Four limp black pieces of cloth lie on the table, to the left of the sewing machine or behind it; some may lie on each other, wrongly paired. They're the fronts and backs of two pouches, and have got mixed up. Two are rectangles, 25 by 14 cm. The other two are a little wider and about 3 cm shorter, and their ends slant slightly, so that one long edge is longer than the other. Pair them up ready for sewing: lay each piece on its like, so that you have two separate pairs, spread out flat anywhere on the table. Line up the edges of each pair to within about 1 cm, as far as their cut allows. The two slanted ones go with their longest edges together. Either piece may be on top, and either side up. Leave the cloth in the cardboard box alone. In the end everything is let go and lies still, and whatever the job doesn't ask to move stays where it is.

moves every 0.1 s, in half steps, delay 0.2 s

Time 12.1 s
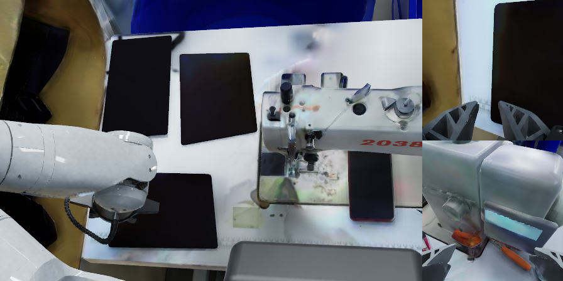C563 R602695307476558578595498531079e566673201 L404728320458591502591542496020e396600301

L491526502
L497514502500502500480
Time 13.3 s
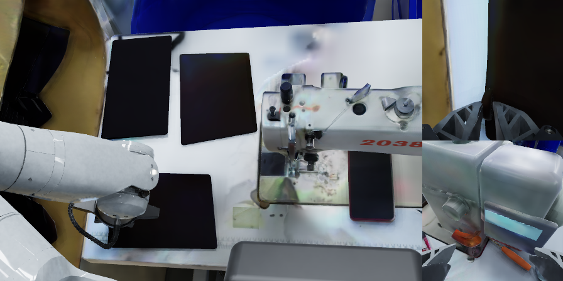C563 R602695307476558578595498531079e566673201 L402731320458591503590542494008e396601302

L504460525500530500493
L508476529500536500493
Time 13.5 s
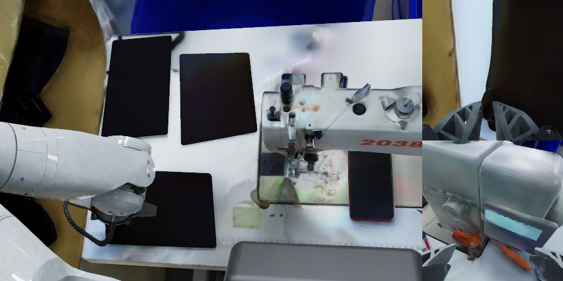C563 R602695307476558578595498531079e566673201 L402727322458591505590542489008e396599301

L513490536500542500493
L517498537500544500493
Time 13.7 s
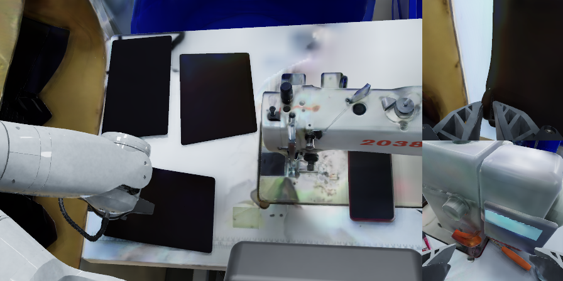C563 R602695307476558578595498531079e566673201 L404724326460591512587542473008e397595300

L520498538500546500493
L528498539500546500493
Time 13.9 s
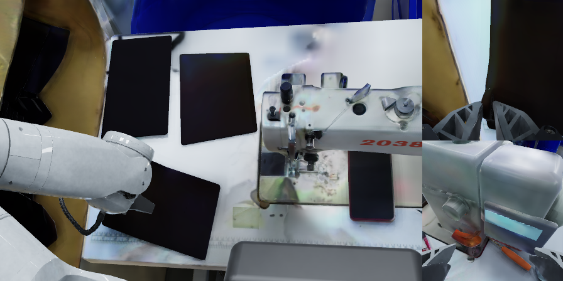C563 R602695307476558578595498531079e566673201 L405724330462591518583542463008e398594301

L534496542500544500493
L543496545498544501493
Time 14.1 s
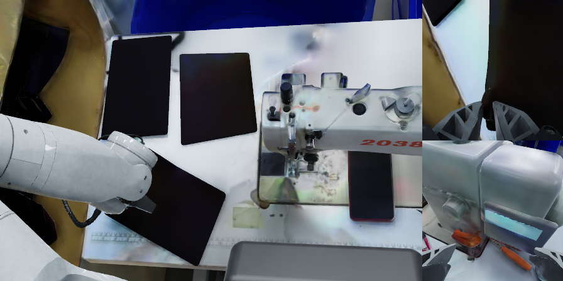C563 R602695307476558578595498531079e566673201 L408724334466591524575542449008e400593302

L550496550500546503493
L561498551500546500493
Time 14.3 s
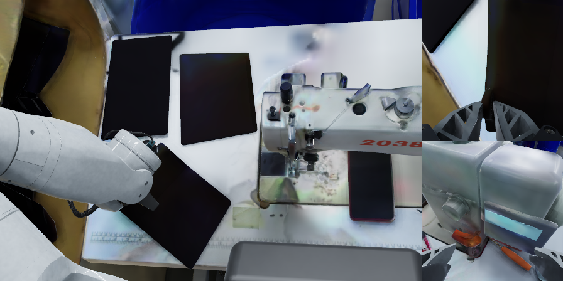C563 R602695307476558578595498531079e566673201 L414724340471591531562542434008e404592305

L566498547500546500493
L571496553500546500493
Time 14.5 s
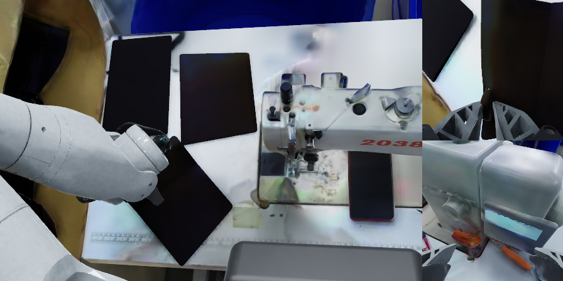C563 R602695307476558578595498531079e566673201 L420724345477591535550542424008e408591308

L576496557500544500493
L571496576503540500493
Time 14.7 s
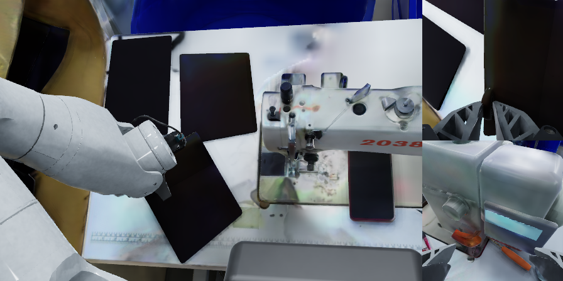C563 R602695307476558578595498531079e566673201 L428723350483591538536542416008e413590310

L566496588502536499493
L550496604502526499493
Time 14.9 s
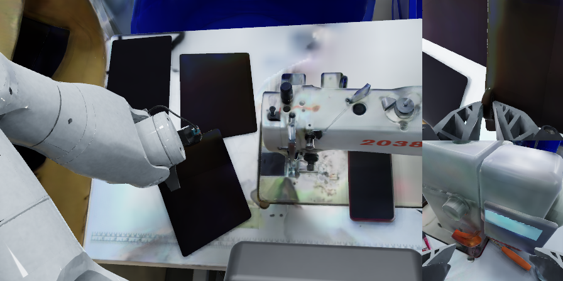C563 R602695307476558578595498531079e566673201 L434723356488591540526542413008e416590313

L536496612503520500493
L524496616503516500493
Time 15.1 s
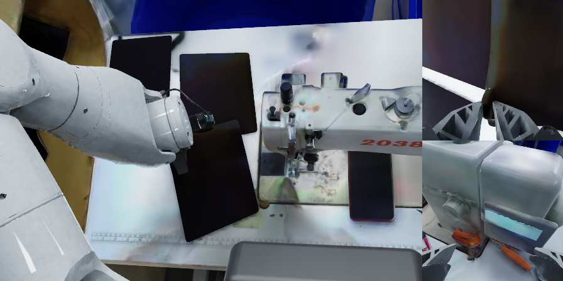C563 R602695307476558578595498531079e566673201 L439723366492591540517541410008e421591315

L517496617503512500493
L511506617503510500493
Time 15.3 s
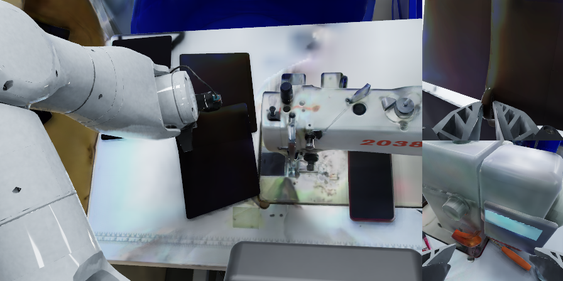C563 R602695307476558578595498531079e566673201 L443723380495591541511541409008e427594319

L510516612503510500493
L505524599501506502493
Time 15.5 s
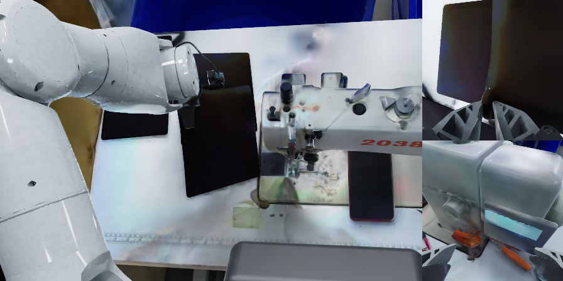C563 R602695307476558578595498531079e566673201 L444723389497591541508541409008e429598321

L503528587501504502493
L503526572
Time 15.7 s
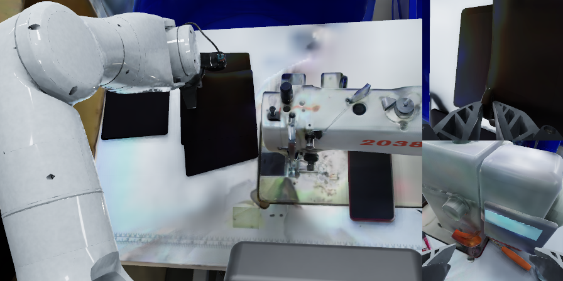C563 R602695307476558578595498531079e566673201 L444726401498591541505541409008e434606324

L502524557
L501516540
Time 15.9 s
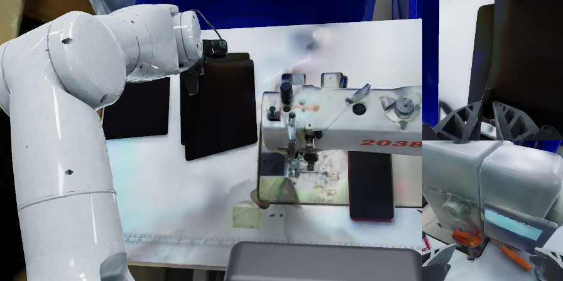C563 R602695307476558578595498531079e566673201 L444729408498591541504541409008e437613325

L501512530
L501506517
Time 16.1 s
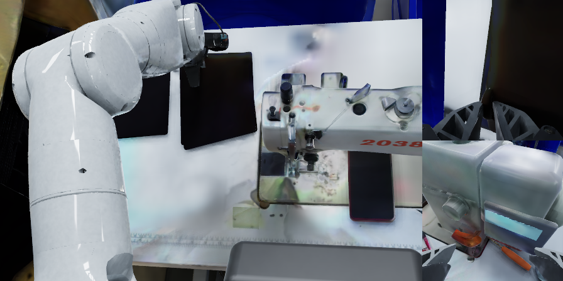C563 R602695307476558578595498531079e566673201 L444731411497591542504542409008e438617326

L502502506
hold
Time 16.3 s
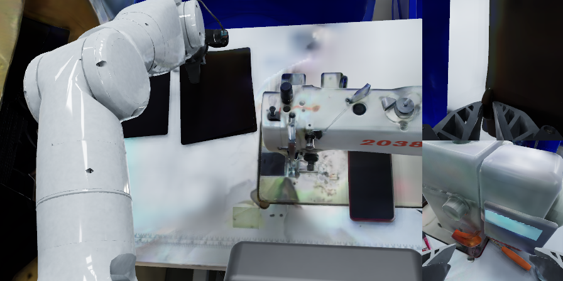C563 R602695307476558578595498531079e566673201 L444731412497591542504542409008e439618326

hold
hold
